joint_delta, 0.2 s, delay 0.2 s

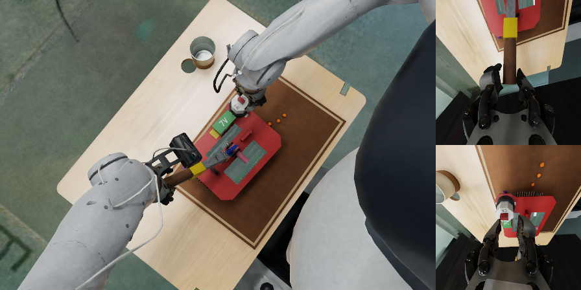R joints -11 -47 -19 -98 148 16 -60, 338 -178 161, 0 1 -100, -99 12 0, 33. L joints -30 -73 62 -99 21 -26 -12, 356 128 250, -8 -19 -98, -96 29 2, 28. Camera 224 105 1109, 10 -14 -98, -80 -60 0

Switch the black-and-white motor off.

R503510499490497499501501 L501496495494493503498494
